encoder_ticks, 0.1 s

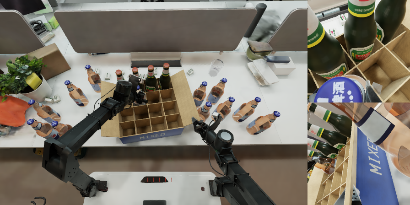R joints 7 57 13 29 -22 52, 305 -196 154, 84 49 -24, 9 -56 -82, 4. L joints -27 97 76 -16 -2 1, 448 86 188, 69 -34 -64, -44 -90 0, 41. Camera -8 2 896, 48 0 -87, 0 -100 0
2133,2692,2199,2377,1796,2639,4,1739,3149,2908,1872,2029,2054,41

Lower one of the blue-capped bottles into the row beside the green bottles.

2133,2692,2199,2377,1796,2639,0,1738,3156,2905,1873,2028,2052,0
